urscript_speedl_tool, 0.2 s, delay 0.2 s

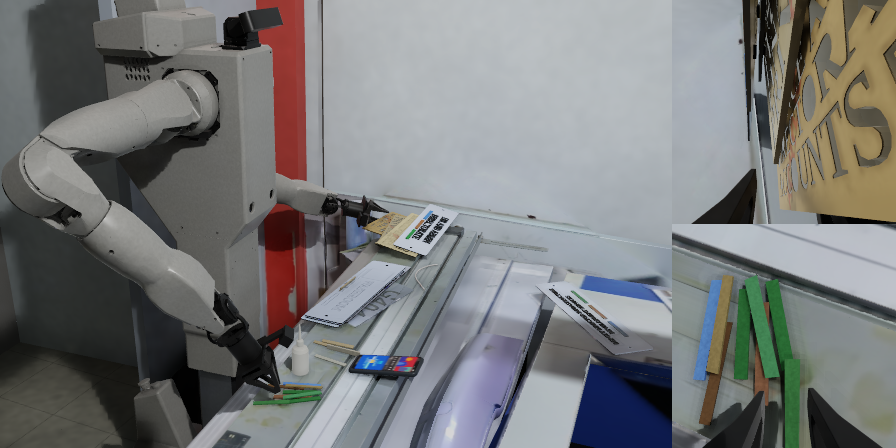R -131 849 1321, 54 84 7, 2 6 -100, 26. L 176 863 2446, 96 26 9, -26 97 -2, 34. Camera 896, 0 34 94, 100 0 0

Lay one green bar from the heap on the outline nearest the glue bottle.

speedl(in_tool([-0.006, 0.002, 0.003, -0.01, -0.01, 0.01]), a=5) # right
rq_move(176) # right
speedl(in_tool([0.000, 0.000, 0.000, 0.00, 0.00, 0.00]), a=5) # left
rq_move(160) # left
